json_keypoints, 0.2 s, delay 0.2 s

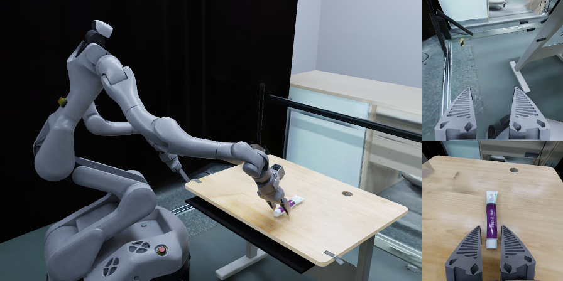R 584 -508 20, 53 27 -81, 45 -89 0, 58. L 445 224 -146, 52 -1 -86, 0 -100 1, 119. Base. Camera -291 -1815 883, 37 86 -34, 92 -40 0
{"right": {"points": [520.7, -540.1, 116.9, 566.3, -473.3, 20.0, 601.7, -543.1, 20.2]}, "left": {"points": [382.8, 224.9, -43.2, 445.0, 154.2, -144.9, 444.5, 293.0, -146.9]}, "base": [0.0, 0.0, 0.000]}

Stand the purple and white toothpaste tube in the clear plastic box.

{"right": {"points": [518.9, -539.9, 115.0, 568.5, -481.0, 18.1, 596.0, -535.0, 18.3]}, "left": {"points": [382.6, 224.8, -43.2, 444.8, 154.2, -144.9, 444.3, 292.9, -146.9]}, "base": [-0.2, 0.2, 0.000]}
